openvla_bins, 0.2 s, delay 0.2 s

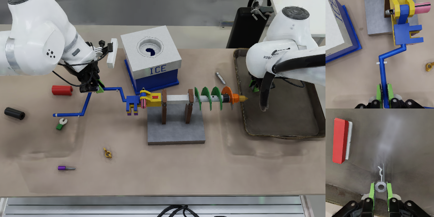R 337 -81 1011, -2 50 86, 34 82 -47, 21. L -195 -65 845, 26 48 84, 4 86 -50, 10. Camera 858, 2 -51 -86

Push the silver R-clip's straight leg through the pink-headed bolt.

128 127 127 128 128 128 0 128 128 128 128 128 128 0
